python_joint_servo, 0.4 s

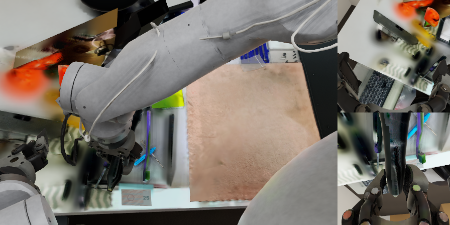R joints 10 -108 -45 -55 156 50 -30, 399 89 76, 0 0 -100, -75 -67 0, 30. L joints 89 -85 -94 -126 79 -8 -63, 459 251 222, 81 -11 -57, -14 -99 -1, 121. Camera 74 194 842, 41 -28 -87, -57 -82 0
right.servo_j([0.167, -1.879, -0.790, -0.959, 2.729, 0.869, -0.521])
right.gripper.move(0.030)
left.servo_j([1.558, -1.482, -1.642, -2.205, 1.373, -0.133, -1.099])
left.gripper.move(0.121)

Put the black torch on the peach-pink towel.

right.servo_j([0.251, -1.724, -0.799, -1.208, 2.615, 0.797, -0.457])
right.gripper.move(0.000)
